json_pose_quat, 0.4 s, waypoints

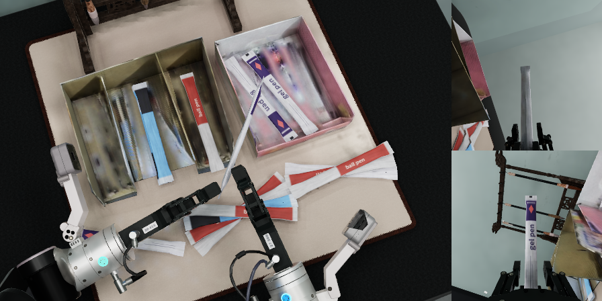R 422 -43 145, 97 15 19, 21 -16 -97, 34. L 415 -1 138, 21 -97 15, -25 10 96, 17. Camera 179 49 1000, 31 -9 -95, -28 -96 0
{"right": {"position": [0.422, -0.043, 0.145], "rotation": [0.536, -0.522, 0.367, -0.552], "gripper": 0.034}, "left": {"position": [0.415, -0.001, 0.138], "rotation": [0.740, 0.651, -0.006, 0.167], "gripper": 0.017}}

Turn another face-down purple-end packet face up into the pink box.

{"right": {"position": [0.430, -0.040, 0.146], "rotation": [0.536, -0.521, 0.366, -0.554], "gripper": 0.030}, "left": {"gripper": 0.012}}
